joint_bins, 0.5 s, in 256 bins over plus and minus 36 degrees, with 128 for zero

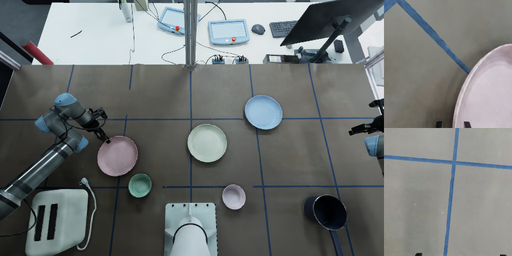R joints 89 -96 97 -90 135 -2, 446 -816 203, -2 2 -100, 8 -100 -2, 88. L joints -57 -106 -72 -116 -156 12, 465 478 33, -39 -32 -86, -67 -55 51, 27. Camera 192 -5 1068, 31 0 -95, -1 -100 0

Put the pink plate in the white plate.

128 128 128 128 128 128 255 128 128 128 128 128 128 81
